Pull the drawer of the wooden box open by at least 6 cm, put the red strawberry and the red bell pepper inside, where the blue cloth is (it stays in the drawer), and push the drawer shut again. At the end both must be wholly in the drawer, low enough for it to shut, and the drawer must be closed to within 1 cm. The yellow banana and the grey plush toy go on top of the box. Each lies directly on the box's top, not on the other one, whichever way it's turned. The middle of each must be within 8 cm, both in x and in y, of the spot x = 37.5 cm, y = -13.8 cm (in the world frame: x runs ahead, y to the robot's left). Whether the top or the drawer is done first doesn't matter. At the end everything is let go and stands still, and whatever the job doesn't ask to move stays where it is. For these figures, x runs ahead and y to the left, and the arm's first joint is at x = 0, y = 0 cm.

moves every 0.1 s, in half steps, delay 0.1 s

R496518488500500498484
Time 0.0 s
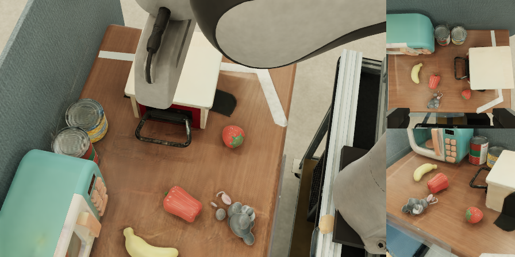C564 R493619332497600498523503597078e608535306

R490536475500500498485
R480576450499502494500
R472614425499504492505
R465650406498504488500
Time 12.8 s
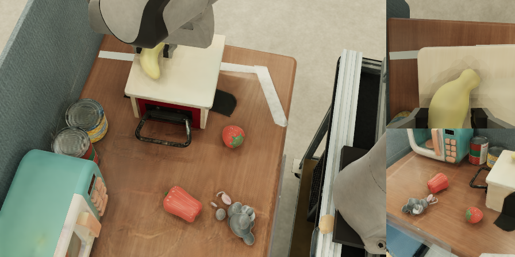C564 R481671371499599487598499481037e547535331

R502494498
R504494497
R504496497
R506498497
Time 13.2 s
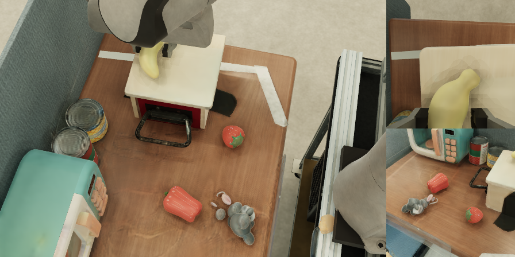C564 R481670371498599488598500481037e547535331

R506500497
R506502497
R506502497
R506502497500500500517
R504500497500500500517
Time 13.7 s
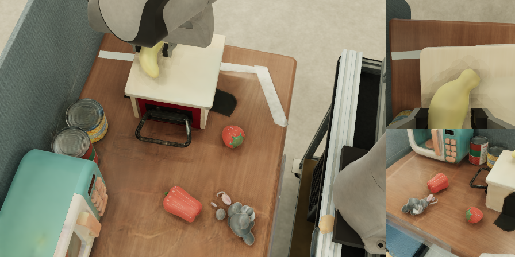C564 R481670371498599487598500481042e547535331

R504500497500500500512
hold
hold
hold
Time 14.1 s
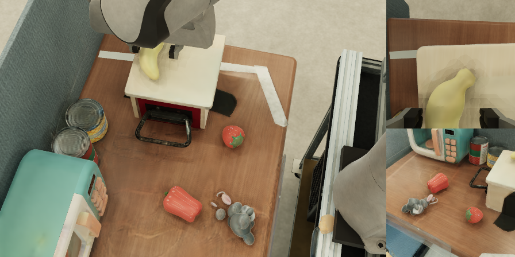C564 R482670371498599487598499481054e547535331

hold
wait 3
R499480504500500500516
R499460506500500500516
R502438502500496500511
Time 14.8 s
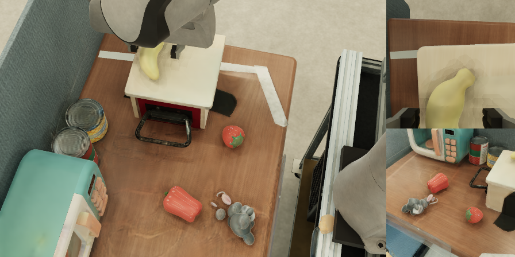C564 R482669371498599488598500481070e549534329

R505422495500494500500
R520424460500478500500
R535432428498462500500
R560462390498444498500
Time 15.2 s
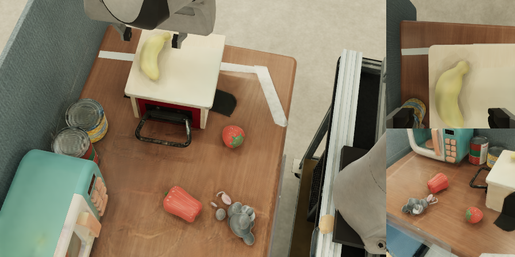C564 R482659367497599485599501488070e557531324

R574488363495432495500
R584516351493426493500
R586534351491426491500
R585550357488428488500
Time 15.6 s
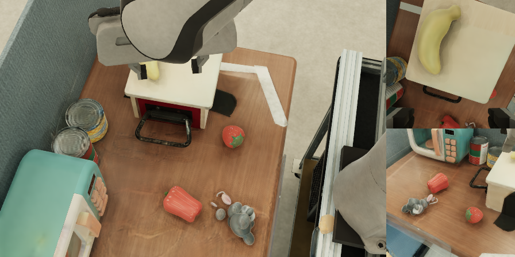C564 R493659346505598481597500523070e566529317

R582560362484430486500
R577568367479432485500
R573574371477434485500
R565578381477438483500
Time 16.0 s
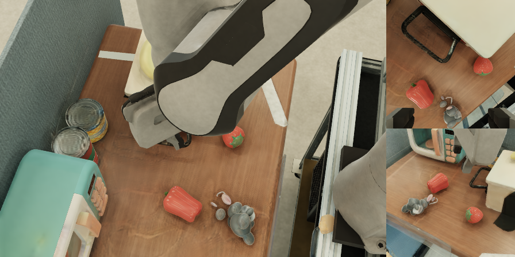C564 R505668325518595476583498556070e567529314

R556584388477444481500
R538576415481458485500
R522568436486470486500
R507550465493482491500
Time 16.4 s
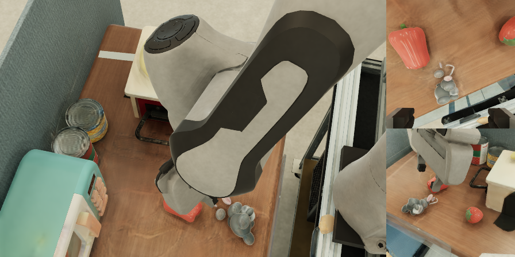C564 R514676311531591472567500574070e561529313

R495534483495490495500
R485522492497496496500
R481514495
R479512495
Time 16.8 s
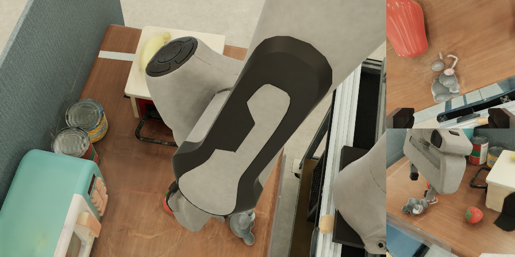C564 R516679309533590472564500577070e556530314

R481514495
R483514495
R489514496
R496512499
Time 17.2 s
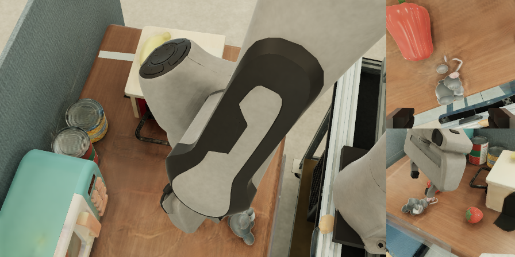C564 R514680308534590472564500577070e554531314

R498506502
R501502504
R501496504
R502494502
